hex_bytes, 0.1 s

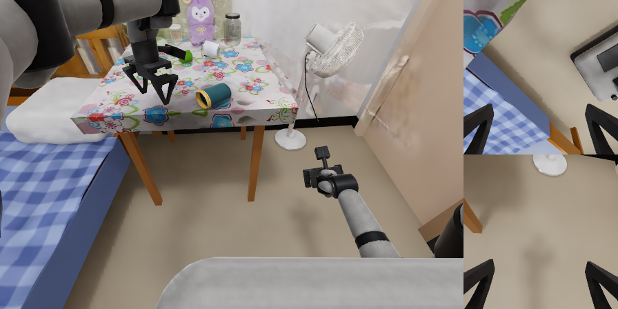R 342 639 515, 12 68 72, 98 -20 3, 89. L -207 288 504, -6 100 -6, 80 1 -60, 89. Base. Camera 402, 0 72 70, 100 0 0

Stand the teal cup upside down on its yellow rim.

80080080080080080000F80080080080080080001F8407F17E8
